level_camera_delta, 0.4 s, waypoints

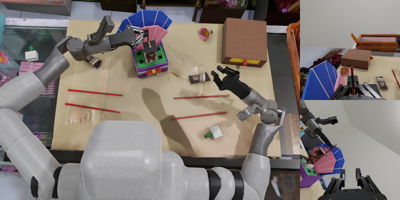R 226 829 370, -79 -38 47, 55 -78 29, 22. L -19 825 522, 96 -1 26, 26 0 -97, 3. Camera 1040, -1 95 31, 100 1 0

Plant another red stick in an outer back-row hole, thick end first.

R500500500500500500501 L496501498500500500516
